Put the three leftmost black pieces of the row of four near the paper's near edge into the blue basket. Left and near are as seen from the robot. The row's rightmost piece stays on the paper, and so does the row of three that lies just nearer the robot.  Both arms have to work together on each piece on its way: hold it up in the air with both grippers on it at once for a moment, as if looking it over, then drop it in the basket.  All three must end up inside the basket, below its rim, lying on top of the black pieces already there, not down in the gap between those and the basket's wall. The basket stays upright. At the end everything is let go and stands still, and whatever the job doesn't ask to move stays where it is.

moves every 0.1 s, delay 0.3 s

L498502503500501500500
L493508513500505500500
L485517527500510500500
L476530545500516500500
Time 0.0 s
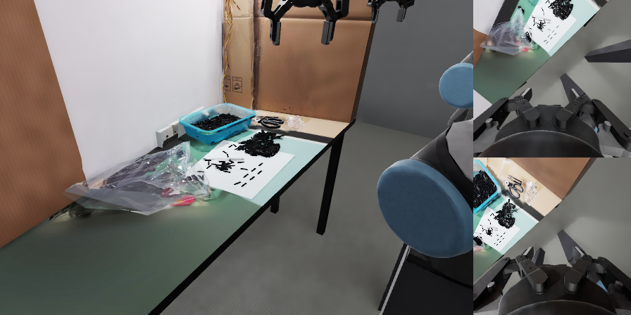C530 R616527505501600498598500521085 L524525388499600499599502516085

L467545561500523499500
L459562574500529499500
L453580583500534499500
L462567566500527499500
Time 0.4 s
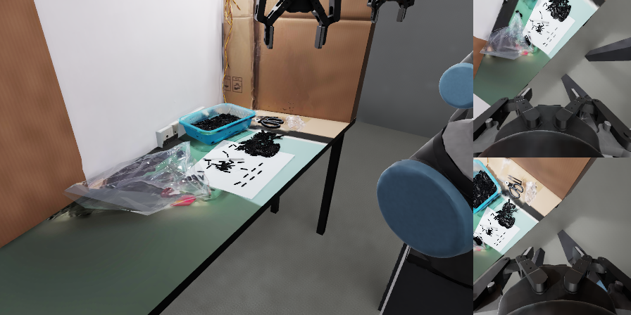C530 R616527505501600498598500521085 L521528394498600499600502509085

L461581567500530499500
L461595567500533499500
L459615569500538499500
L468595553500531499500
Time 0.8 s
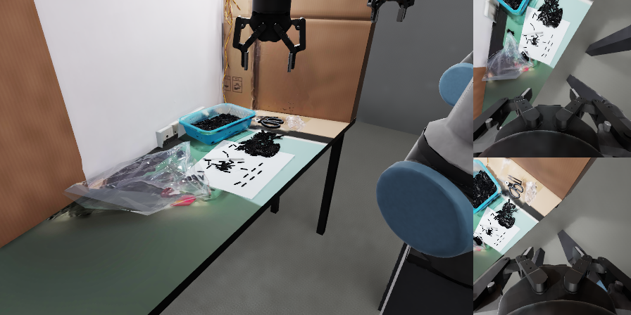C530 R616527505501600498598500521085 L511544412499600499599501484085

L470607549500533499500
L473615543500534500500
L475626538500536500500
L481601528500528500500
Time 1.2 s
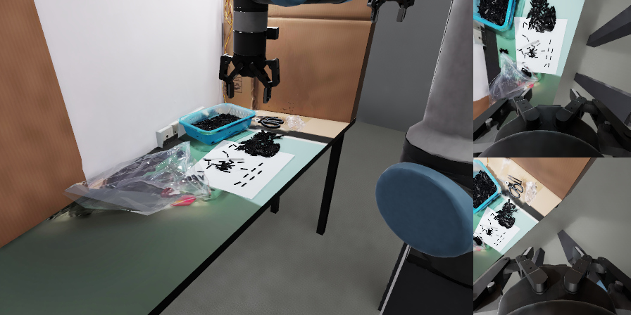C530 R616527505501600498598500521085 L502567428499600499591500458085

L485603521500528500500
L488599514500526499500
L491596509500526499500
L494587505500523499500
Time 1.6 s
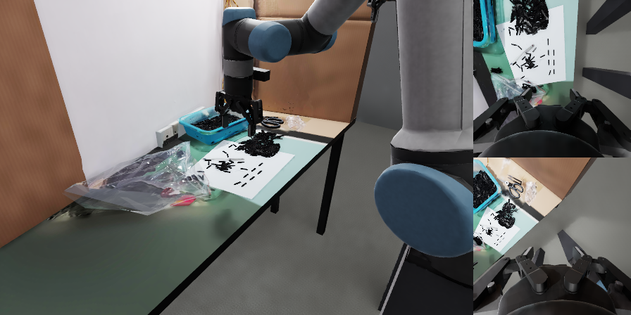C530 R616527505501600498598500521085 L497593438499600500576500435085

L496567501500518500500
L498545499500512500500
L499527498500507500500
L499515498500503500500
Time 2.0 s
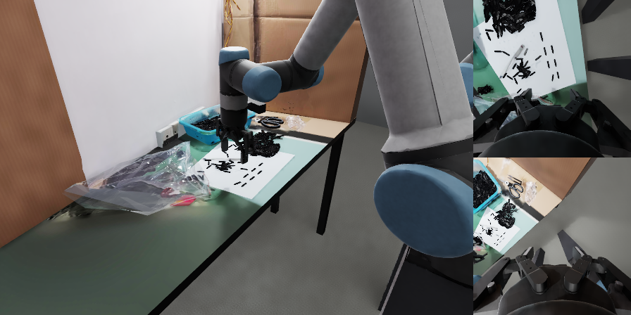C530 R616527505501600498598500521085 L494615441500600500560500420085

L500508498
L500504498
L500502498
L500501498
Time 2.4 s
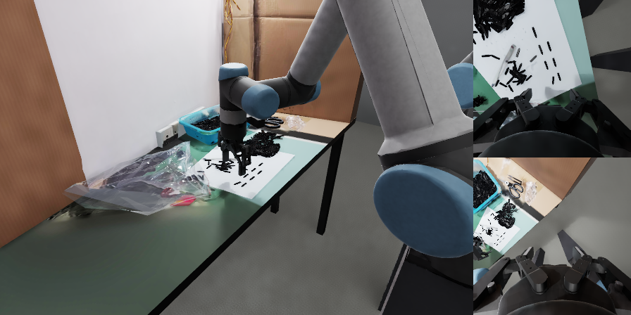C530 R616527505501600498598500521085 L494624441500600501554501416085

L500500498
hold
R498500501500499500500
R492500503499496501500
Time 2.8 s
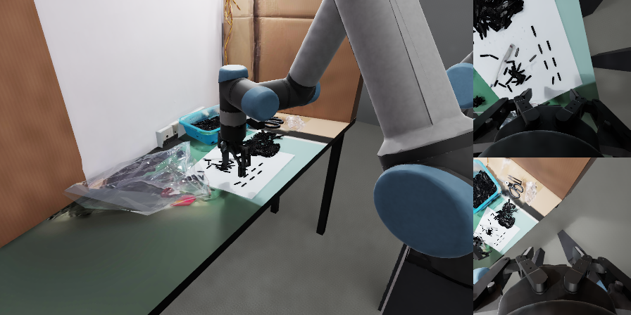C530 R616527505501600498598500521085 L494625441500600500554501416085

R483501507499492503500
R471502511498486505500
R458503516497480508500
R444505519496474510500
R431508522496469513500
R419511524496464515500
R408515524496459517500
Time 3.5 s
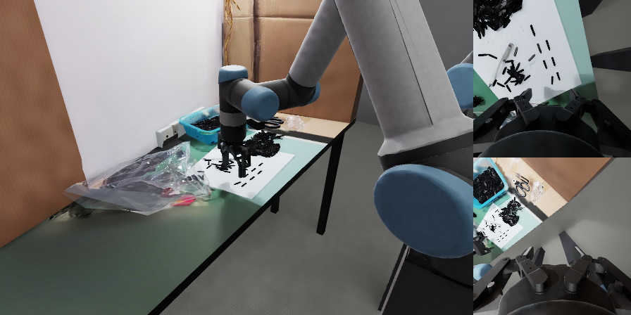C530 R610528508498600496595503530085 L494625441500600500554500416085

R398520523497455519500
R390525521497452521500
R383531517498450523500
R377538512499448525500
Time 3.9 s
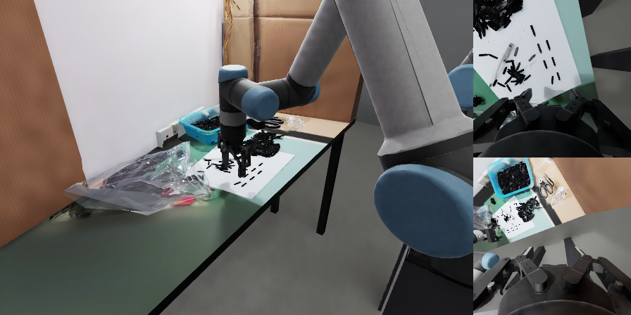C530 R592530513488599490582515556085 L494624441500600500554500416085

R374544505500447527500
R403536502500459522500
R403541496500459523500
R402546490501459524500
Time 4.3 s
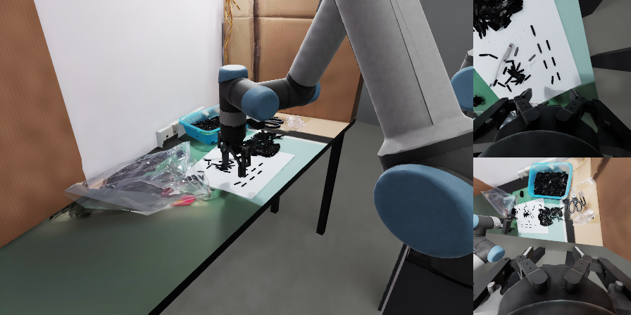C530 R565537518476595481549529582085 L494624441500600500554500416085

R396554484502456527500
R391561477503454530500
R393566470503453531500
R398569464503455532500
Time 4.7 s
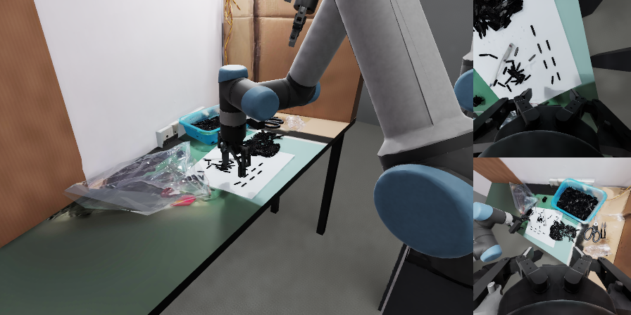C530 R540547518466589471510535593085 L494624441500600500554500416085

R406570460503457531500
R416569457503461531500
R426566455503464529500
R437562456503468527500
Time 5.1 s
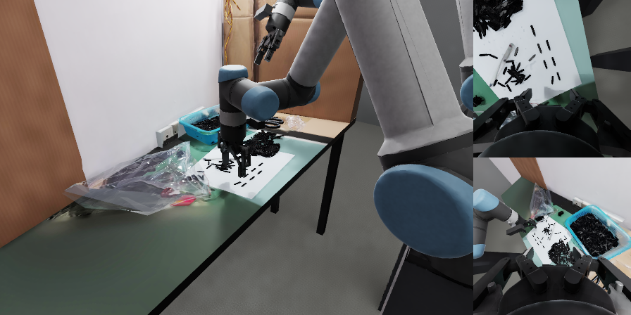C530 R514561512459581458466529589085 L494624441500600500554500416085

R448556459503473524500
R458549463502477521500
R468540469502482517500
R477530477501487512500
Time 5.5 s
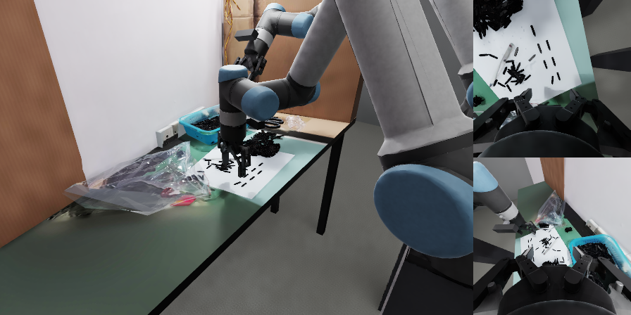C530 R496577502455571447435515575085 L494624441500600500554500416085

R486519485501492508500
R492512491500495505500
R496507495500498502500
R498504498
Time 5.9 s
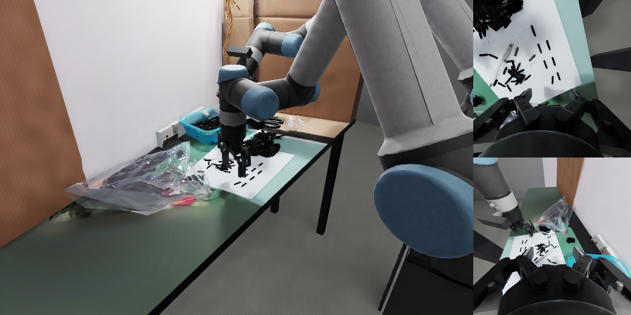C530 R487587494454566440422503563085 L494624441500600500554500416085

R499503499
R499502499
hold
hold
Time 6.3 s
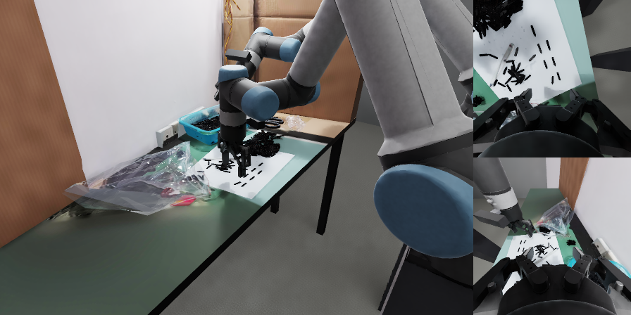C530 R486589493454564439421500561085 L494624441500600500554500416085

hold
hold
hold
hold
